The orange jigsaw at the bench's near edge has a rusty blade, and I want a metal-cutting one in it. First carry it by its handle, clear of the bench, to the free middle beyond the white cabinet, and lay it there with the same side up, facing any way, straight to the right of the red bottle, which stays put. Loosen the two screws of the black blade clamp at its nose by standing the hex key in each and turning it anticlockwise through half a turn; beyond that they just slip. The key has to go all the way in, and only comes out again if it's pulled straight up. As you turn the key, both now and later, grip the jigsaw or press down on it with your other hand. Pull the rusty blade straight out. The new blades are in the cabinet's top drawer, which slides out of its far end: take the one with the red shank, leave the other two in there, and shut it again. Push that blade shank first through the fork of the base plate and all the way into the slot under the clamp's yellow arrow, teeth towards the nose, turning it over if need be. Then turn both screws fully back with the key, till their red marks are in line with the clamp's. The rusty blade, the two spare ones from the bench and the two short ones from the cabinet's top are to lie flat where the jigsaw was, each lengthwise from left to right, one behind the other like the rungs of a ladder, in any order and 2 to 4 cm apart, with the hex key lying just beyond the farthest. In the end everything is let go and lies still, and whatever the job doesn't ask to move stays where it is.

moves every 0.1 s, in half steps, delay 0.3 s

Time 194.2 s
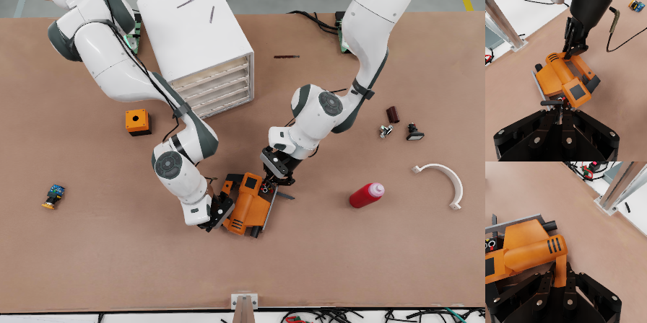C570 R482744284530593478440500420025e402647395 L519730312461586468437500578009e595610412

L502472504
L502456504
L502440502
L500434500
L498434500
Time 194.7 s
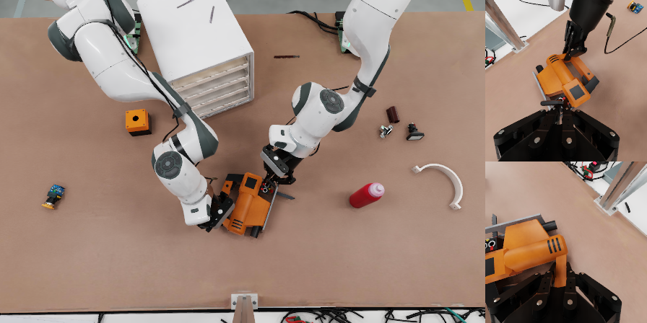C570 R482744284530593478440500420025e402647395 L519727313461586468437501578009e596608414

L496456500
L496476500
L494492499
L494500497
L491500495
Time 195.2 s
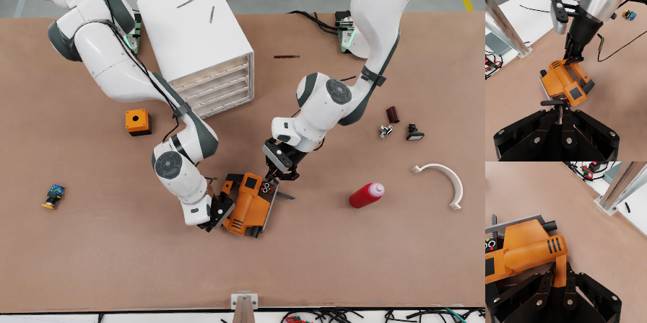C570 R482744284530593478440500420025e402647395 L520717313461587468437500578009e597604418

L491500493
L491498493
L491498491
L493498491
L493498491
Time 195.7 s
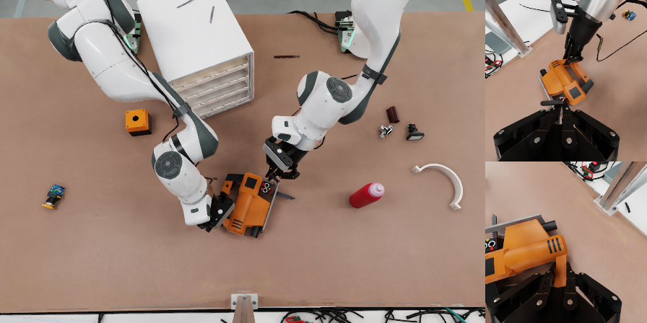C570 R482744284530593478440500420025e402647395 L520717314461587469437500578009e597603419

L495500493
L495504493
L497506494
L498506496
L498506496
